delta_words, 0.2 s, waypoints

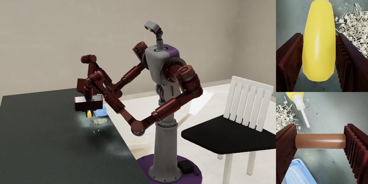R -324 714 1733, -10 90 -42, -98 0 22, 39. L -302 749 1642, -10 86 49, 98 -1 21, 25. Base. Camera 820, 0 34 94, 100 0 0

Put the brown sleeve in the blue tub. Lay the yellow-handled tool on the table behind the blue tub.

R right 1 down 2 near 5 close 12 L left 4 away 13 close 12 B500500500
